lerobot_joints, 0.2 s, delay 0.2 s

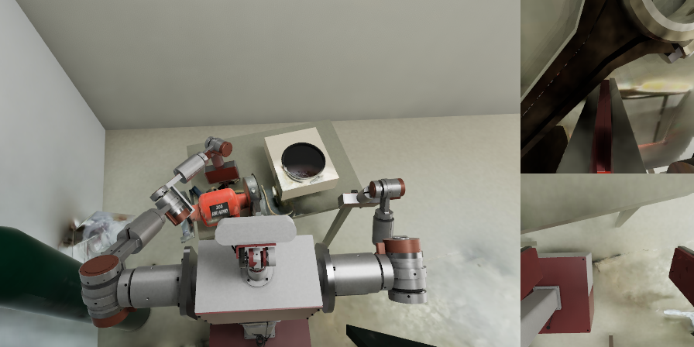R joints 113 -68 -82 -115 24 125 4, 380 -438 125, 24 0 -97, -3 -100 0, 84. L joints -140 -102 143 -36 -48 85 -43, 558 123 25, -23 -15 -96, 10 -99 13, 0. Camera -171 0 1359, 52 -3 -86, -6 -100 0
{"right_j1.pos": 112.9, "right_j2.pos": -68.3, "right_j3.pos": -81.7, "right_j4.pos": -114.6, "right_j5.pos": 24.2, "right_j6.pos": 125.0, "right_j7.pos": 3.7, "right_grip.pos": 100, "left_j1.pos": -139.8, "left_j2.pos": -102.3, "left_j3.pos": 142.9, "left_j4.pos": -36.1, "left_j5.pos": -48.0, "left_j6.pos": 85.0, "left_j7.pos": -42.8, "left_grip.pos": 0}

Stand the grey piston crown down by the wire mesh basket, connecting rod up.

{"right_j1.pos": 112.9, "right_j2.pos": -68.3, "right_j3.pos": -81.7, "right_j4.pos": -114.6, "right_j5.pos": 24.2, "right_j6.pos": 125.0, "right_j7.pos": 3.7, "right_grip.pos": 100, "left_j1.pos": -140.2, "left_j2.pos": -102.4, "left_j3.pos": 147.1, "left_j4.pos": -37.0, "left_j5.pos": -42.7, "left_j6.pos": 83.3, "left_j7.pos": -45.4, "left_grip.pos": 0}
